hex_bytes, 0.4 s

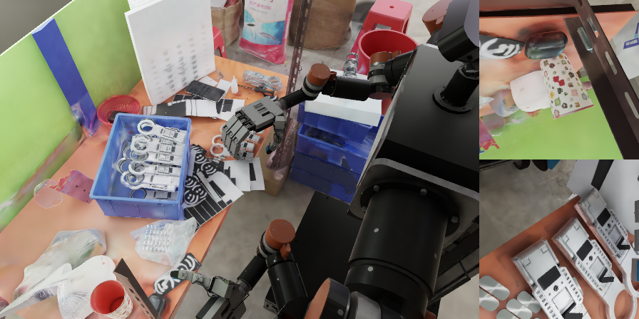R 60 1005 787, -3 99 -15, 100 2 -2, 89, tips -100 -50 144, -131 -157 145, -103 -174 142, -73 -188 139. L -167 891 237, -84 33 42, -33 30 -90, 144, tips -105 35 147, -157 204 127, -127 222 126, -95 234 127. Camera 1039, 0 80 59, 100 0 0

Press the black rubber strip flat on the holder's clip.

8187CE8048008008005C980080080080080080080080080080080080080080080080080080000E800800800800800800800800800800800800
